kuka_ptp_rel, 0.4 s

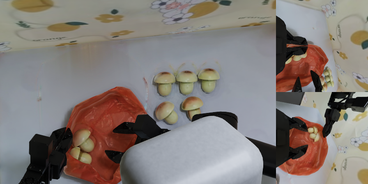R joints -8 -35 58 -130 -40 47 -7, 217 122 85, 22 76 -61, 86 -45 -24, 61. L joints 60 44 14 -143 36 30 7, 267 249 86, 66 -28 -69, -39 -92 0, 1. Camera 119 55 1105, 22 -3 -97, -14 -99 0

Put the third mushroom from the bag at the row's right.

R: PTP_REL {A1 -0.91, A2 2.32, A3 2.07, A4 3.33, A5 2.22, A6 -1.55, A7 1.01}
L: GRIP(0.0)
